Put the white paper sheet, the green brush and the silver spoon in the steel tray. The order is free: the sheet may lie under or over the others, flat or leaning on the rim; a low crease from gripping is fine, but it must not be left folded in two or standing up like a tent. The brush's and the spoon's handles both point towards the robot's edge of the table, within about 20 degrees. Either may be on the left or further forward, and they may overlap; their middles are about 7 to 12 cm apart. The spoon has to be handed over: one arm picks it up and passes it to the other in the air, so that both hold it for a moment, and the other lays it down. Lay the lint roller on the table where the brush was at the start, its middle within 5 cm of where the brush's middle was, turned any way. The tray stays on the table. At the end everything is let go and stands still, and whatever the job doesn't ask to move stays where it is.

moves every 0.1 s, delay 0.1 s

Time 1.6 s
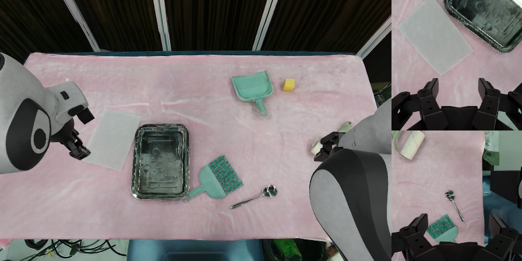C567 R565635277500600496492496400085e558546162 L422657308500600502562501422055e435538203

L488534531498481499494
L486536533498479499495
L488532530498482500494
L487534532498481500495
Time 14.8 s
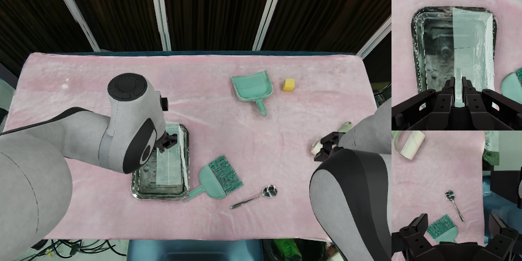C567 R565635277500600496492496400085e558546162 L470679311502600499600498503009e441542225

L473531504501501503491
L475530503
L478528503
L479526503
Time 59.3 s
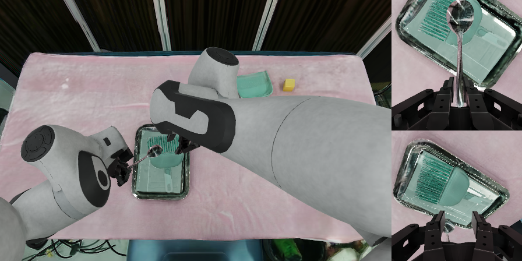C567 R484676313465591477554499416039e548551239 L447684297519598511558498418013e437539214

R547500504503496497500 L503501499502483501490
R537500503502497497500 L503500499502487501490
R539500503502497498505 L504500499502486500490
R541500503502497497505 L504499499502485500490
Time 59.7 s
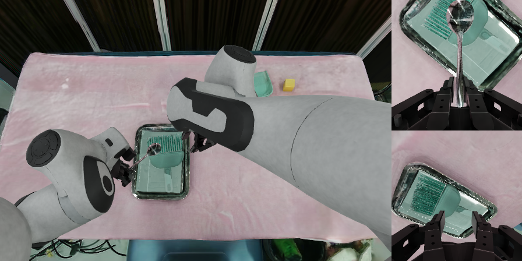C567 R495677314468592478556499417039e550550237 L448685297517598513567499426013e438539214

R546500504503496497500 L504499499502483500490
R537500502502497498500 L503499499502486500490
R539500503502497498500 L503499499502486500490
R541500503502497497500 L503499499503485500490
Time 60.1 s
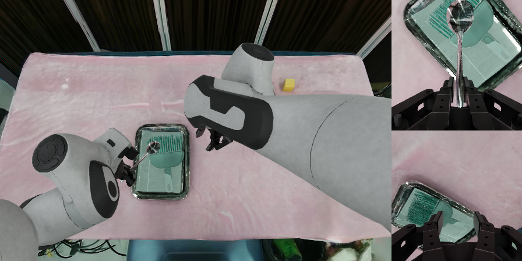C567 R506677316471593479557500418044e552549236 L449685296515598515576498435013e438539214

R546500504503497497500 L504499499503483500490
R536500502502497498500 L503499499502487500490
R538500502502497498500 L503499498502486500490
R541500503502497497500 L502499499502485501490
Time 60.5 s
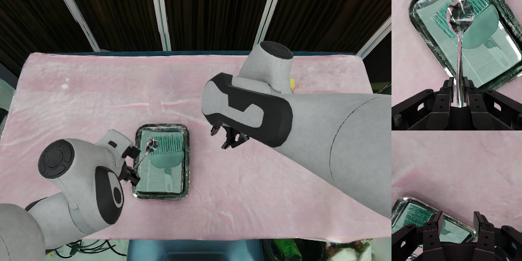C567 R517677318474595481559500419044e555548235 L450685295513598517584498446013e439539214

R546500504503496497500 L502500499502483501490
R536500503502497498500 L500499499502487501490
R538500503502497498500 L499500499502487501490
R540500503502497497500 L497501500502486501490
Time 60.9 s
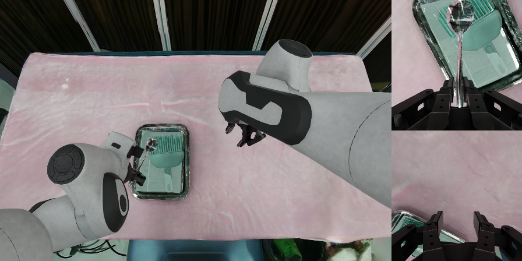C567 R529678319477596482561500421044e557548235 L453686294510598518591498458013e440539213

R545501504503496497500 L497501500502483501490
R535500502502497498500 L497501500502487501490
R537500502502497498500 L498502500502487501490
R540501503503497497500 L498503500502486501490
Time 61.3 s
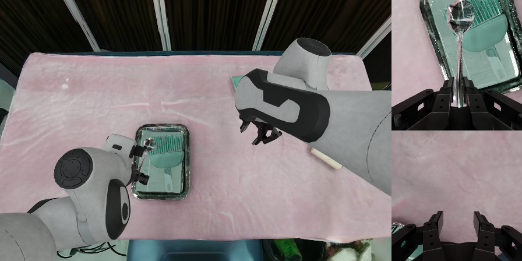C567 R540678321480596483562500422044e559548235 L454686294507598520595499470013e441539213

R545501504503496497500 L499504500502484501490
R535500503503497498500 L498503501502487500490
R537501505503497498500 L498505501502487500490
R540501506503497497500 L499508501502486500490
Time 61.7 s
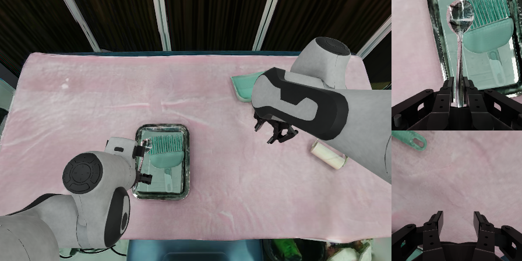C567 R551678322482597484564499423044e561548234 L454687293504598521599500483013e442540213

R545501508504496497500 L501510501502484500490
R535501508504497498500 L500509502502487499490
R537501509504497498505 L500511503501489497490
R525501508503498498505 L501510505502493497490
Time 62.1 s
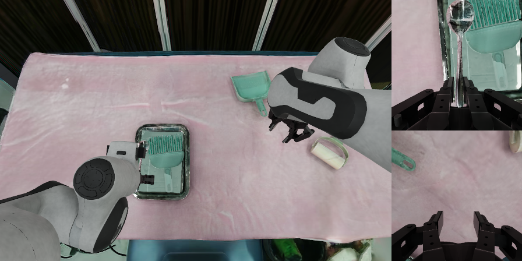C567 R563678322485598486566499425044e563548234 L454689291498598521600503495013e444540215

R530502510503497498500 L504514506502494496490
R537502511503497497500 L507518507502494495490
R532503511503497498500 L508515508502495495490e504508529
R538504512503497498500 L508512508502495495490e502507525
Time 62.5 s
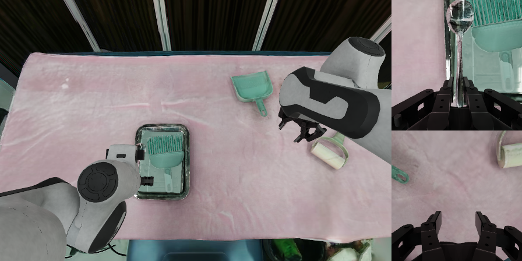C567 R571678323488598487567499426049e565548234 L453693290496598521600504499013e446541218

R542505513504497497500 L508508509502495495490e500506521
R547507515504496497500 L507505511503495496490e499504516
R537508514503497498500 L505501512503496496490e499503512
R539509515503497498500 L503498514503497497490
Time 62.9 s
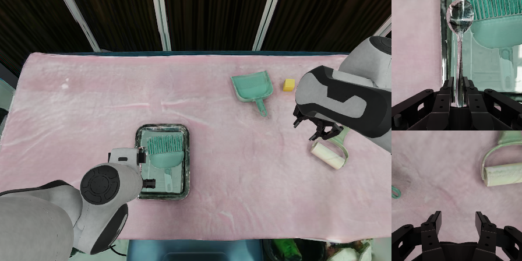C567 R582677324490599490569500427049e567548234 L454696289498598520600502501013e446542223

R541511516503496497500 L501495516504498498490
R547512518503496497500 L502494517504498499490
R538512516502497498500 L503493517504499499490
R540512516503497498500 L504493517504499499490
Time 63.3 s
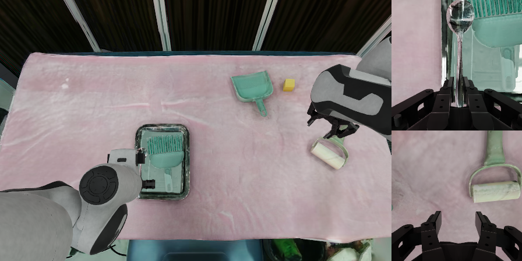C567 R593677325493599492570500429049e570549235 L454697288499598519600501503013e446542224

R543512516503496497500 L504493517504499499490
R548511517503496496500 L504493517504499499490
R539510515502497497500 L504493516504499499490
R541511516503497497500 L504493516504499499490
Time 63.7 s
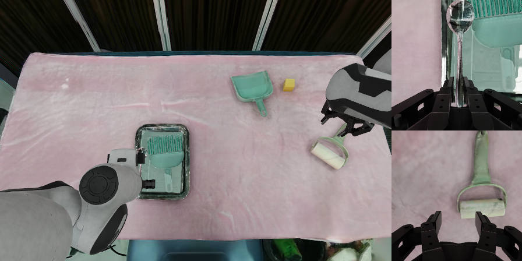C567 R604677327495600495572500430049e573550237 L454697288499598519600501503013e446542224

R543511516503497497500 L503494514504499499490
R549512517503496497500 L502495512503499499490
R540511515502497498500 L502496511503499500490
R537520514502497498500 L502496510
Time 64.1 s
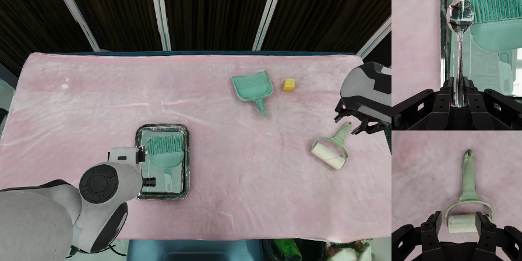C567 R615678329497600497573500432049e576552239 L455696290499598520600500502013e446542224

R531527514502497498500 L501496510
R528531514502497498500 L501496510
R525531513502497498500 L500496510
R519529511 L499497510
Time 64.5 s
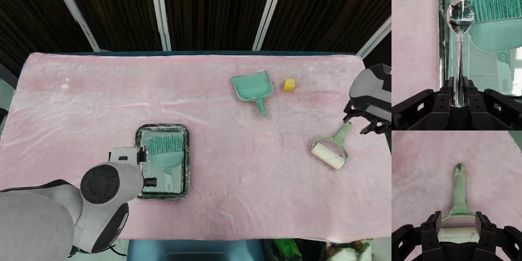C567 R623682330499600499574500433049e579555242 L455696290499598521600501502013e446542224

R514526510 L499497510
R510523509 L499497510
R508521509 L499497510
R507519509 L499497510
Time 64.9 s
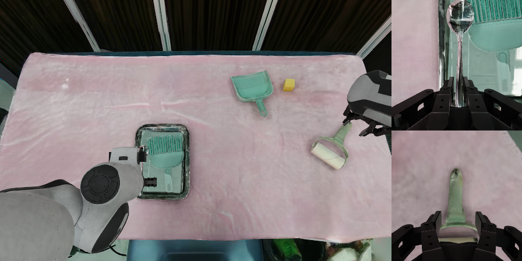C567 R625687331500600499575500434049e581558245 L455696290499598521600501502013e446542224

R507519509 L499497510
R507519509 L499497510
R507519509 L499497509
R507516509 L499498507
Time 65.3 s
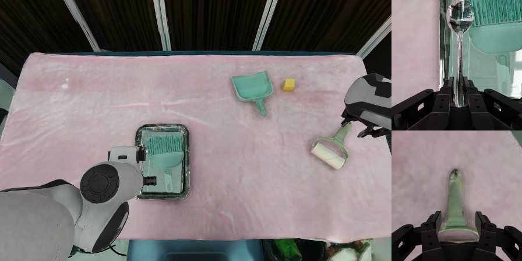C567 R625690331500600499575499434049e581559246 L455696291499598522600500504013e446542224

R507513509 L500499504
R506511509
R506509508
R506509507
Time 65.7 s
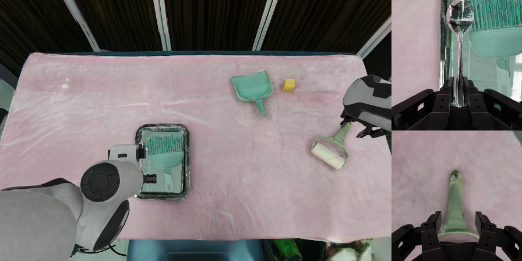C567 R626692331500600499575499434049e582560247 L455695292499597522600500504013e447543224

R505508506
R504507505
R504506505
R504506505
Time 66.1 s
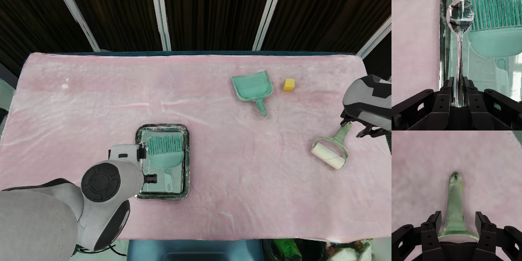C567 R626692332500600499575499434049e582560248 L455695292499597523600500504013e447543224

R503506505
R503506505
R503506504
R503506504
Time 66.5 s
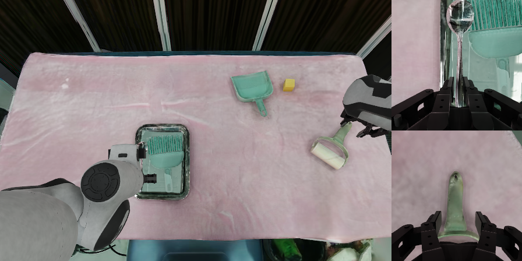C567 R626692332500600499575499434049e582560248 L455695292499597523600501503013e447543224

R503506504
R503506504
R503506504
R503506504
R502505504
R501503503
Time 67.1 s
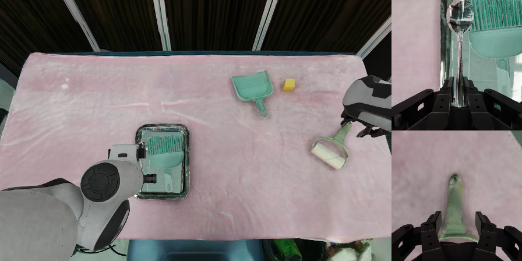C567 R627693332500600499575499434049e582561248 L455695292499597523600501503013e447543224

R500501503
R499500502
R499499502
R498499501
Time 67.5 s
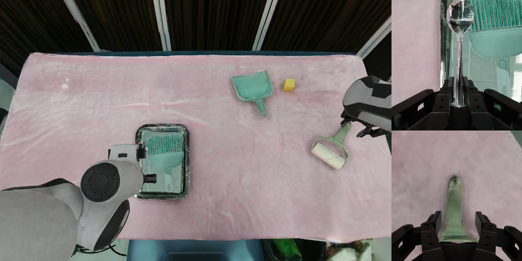C567 R627694333500600500576499434049e583562249 L455695292499597523600501503013e447543224

R498499501
hold
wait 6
R497507499 L501507499
R494515498500501500500 L501513498
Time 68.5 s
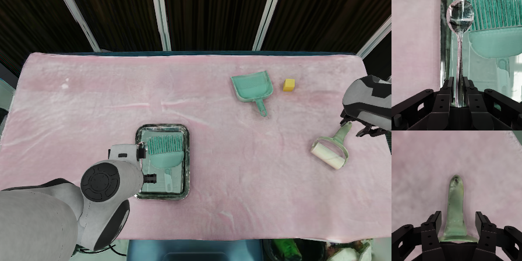C567 R627694333500600500576500435049e583562249 L455695292499597523600501503013e447543225

R492522498 L500516498
R490526496500502500500 L496518498
R492525496 L496516499
R494521496 L498513500
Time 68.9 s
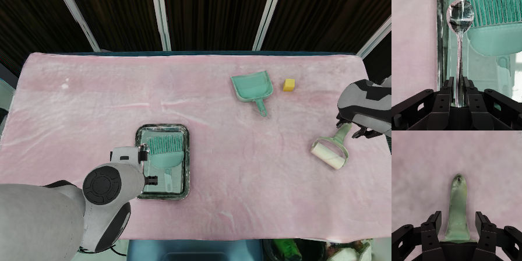C567 R626699333500600500576500435049e583564251 L455698292499597523600500502013e448544228

R496515497500503500500 L501510501
R496510498500503500500 L502507502
R497506498500503500500 L502505503
R497504499500503500500 L501504503
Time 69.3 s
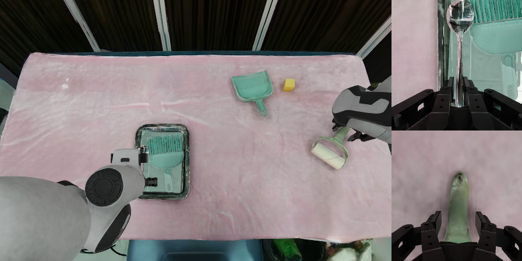C567 R625703332500600500576500435049e584566253 L455700291498597523600501502013e450546231

R497502499500503500491 L501503502500499499514
R497502499500503500491 L501503502500499499510
R497501499500503500486 L501488500498499499510
R497501499500503500494 L501473497497498499500
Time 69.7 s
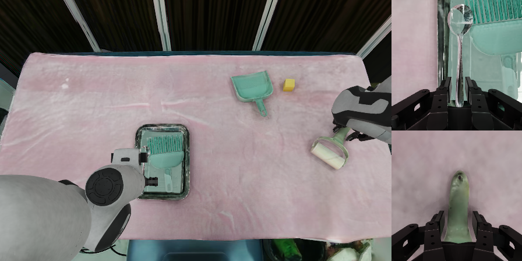C567 R625703332500600500576500435039e584566253 L455701292498597523600501502023e450545230

R497501499500503500495 L502471496497499499500
R497501499500503500500 L502460493496499497500e398482456
R497500499500503500500 L500453487494500496500e352491445
R497500499 L494448485492498496500e326502437
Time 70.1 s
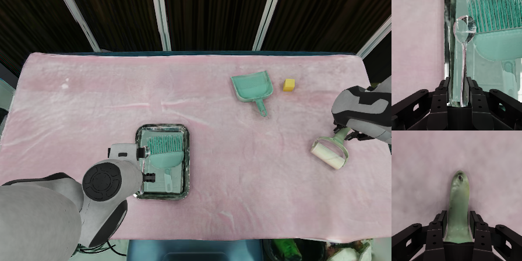C567 R625703332500600500576500435033e584566253 L454695293496597523600503501023e446543224

R498500499500502500467 L473446489493497496514e318513429
R498500499500502500467 L456443496496496496514e324524421
R498500499500501500469 L448445501498496494513e345535416
R498490499500501500470 L449451501499496492512
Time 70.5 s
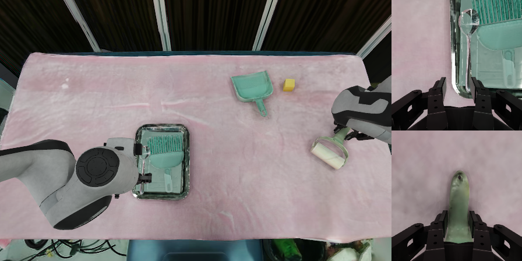C567 R625703333500600500575500434030e584566253 L449686290493599513600507501037e418542214

R498479498500501500470 L454461499499498493510
R498468498 L457468498499500496509
R492457496500500500490 L456472499498501499510
R486449492499498500490 L455472500498501500511
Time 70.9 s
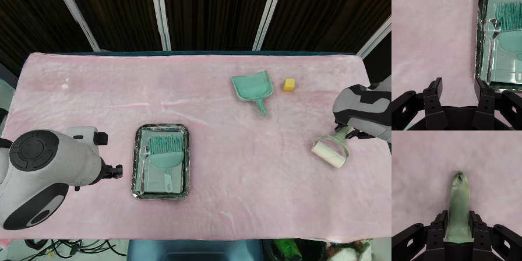C567 R625701333500600501575500434030e584564251 L434675291500599510600500504048e391551195

R480445488499497500490 L454471501498500500510
R468457482498495500490 L454470501498499500511
R458469477498492500490 L453470500497499500510
R451481473498490500490 L453470499497499499509
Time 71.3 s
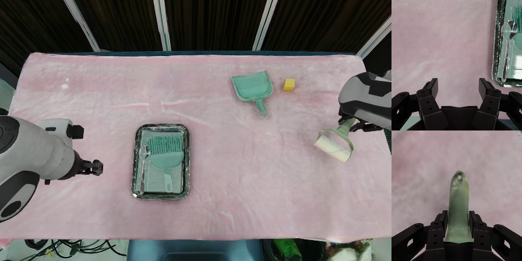C567 R621689334500600502577501436030e580558246 L422669292499600507600500503064e386556186

R462489476498492499490 L465476498e487519474
R463493476498492499490 L465476498498499499510
R464493477499491498490 L463476497498499499510
R460493477500490498490 L458474497497499499509
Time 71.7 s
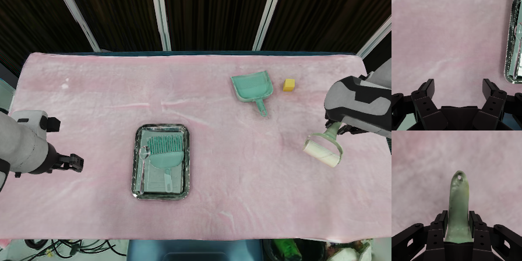C567 R608687330499600500581501442030e576554242 L411663292500600504600500503074e384559181

R454492476500489498490 L457474497498499500507
R451491475500489499490 L459475497498499500507
R452491475500489499490 L463478496498499499506
R453491475500488498490 L474483495
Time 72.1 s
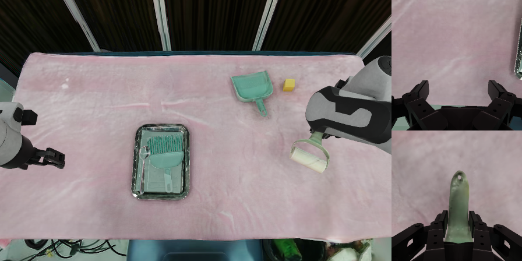C567 R595687326498600500586501450030e572551239 L400658293499600501600501503085e384560179

R454491475500488498490 L483489495
R455491475501489498490 L490493494
R455491476501489498490 L493496493
R455492476501489498490 L494496493
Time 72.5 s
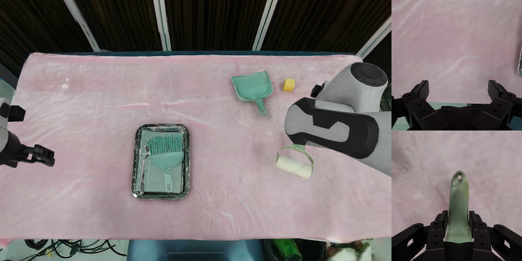C567 R580687322498600499592501460030e568548235 L397655293500600500600500503085e384560178

R456492476500489498490 L494496494
R456492476500489498490 L494496494
R456492476500490498490 L494496494
R457492477501490498490 L494496494
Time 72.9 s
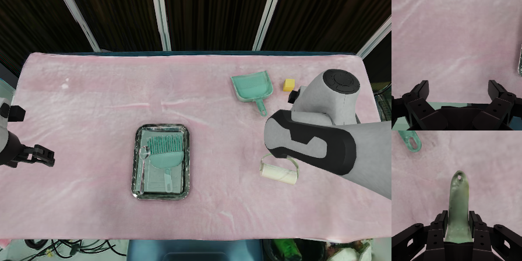C567 R566687318498600499596502470030e564546232 L397655293500600500600500503085e383560178

R457493477501490498490 L494496494
R457493477501490498490 L494496495
R457493477501490498490 L495496496
R458493478501490497490 L496497498
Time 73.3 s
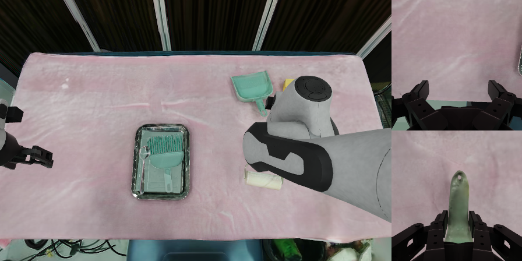C567 R551687314498600499598502480030e560545230 L396655292500600499600500504085e383561177

R458493478501490497490 L498498499
R459493478501490498490
R458493478501490498490
R459493479501490498490
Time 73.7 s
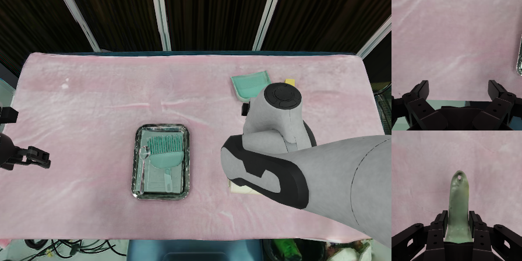C567 R537687310498600499600502491030e556545228 L395654292502600500600498504085e382563176

R460493479502490498490
R460494479502490498490
R460495479502489498490
R461496480501490498490 L499501500
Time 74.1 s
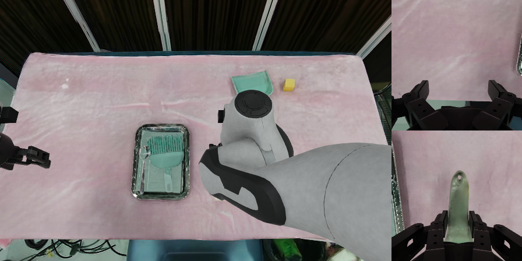C567 R522687305498600499600502501030e553544227 L395654292502600500600498504085e382563175

R467504482501491498490 L498502500
R474511486501493498490 L498502500
R481517489501494498490 L499502500
R486520491500496498490 L499502500
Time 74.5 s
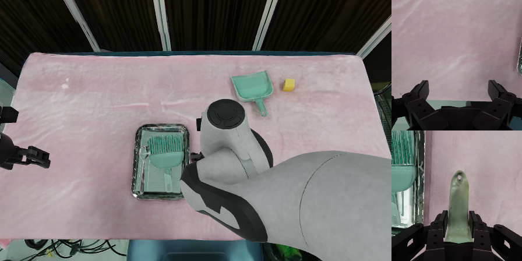C567 R511687301499600500599501511030e550545227 L395654292501600500600499504085e382563176

R492522494500497499490 L499502500
R496521496 L499502500
R499519499 L500502500
R501516499 L500502499
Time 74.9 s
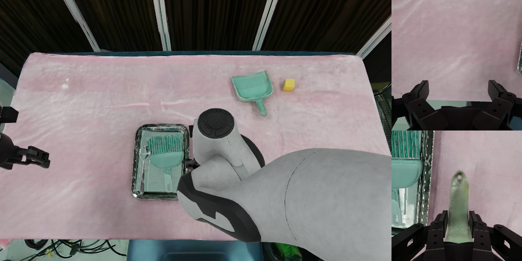C567 R507692299499600500599501514030e549546230 L395654292501600500600499503085e382563176

R502515500 L500502499
R502514501 L500502500
R501513501 L500502500
R501512501
